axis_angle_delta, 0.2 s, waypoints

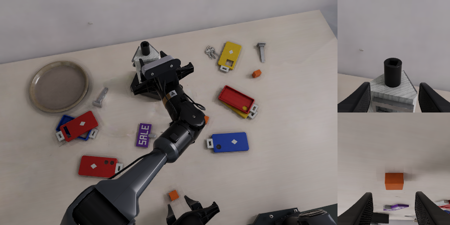R 129 -19 47, 63 15 -76, -24 97 0, 44. L 493 -26 216, 96 20 -18, 20 -98 -1, 52. Camera 116 11 764, 37 -8 -92, -21 -98 0

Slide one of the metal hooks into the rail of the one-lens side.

right position: 0.0 0.0 0.0; gripper: 4.5
left position: -1.2 1.4 0.8; rotation: 0.25 0.08 -0.97 8.3; gripper: 5.3
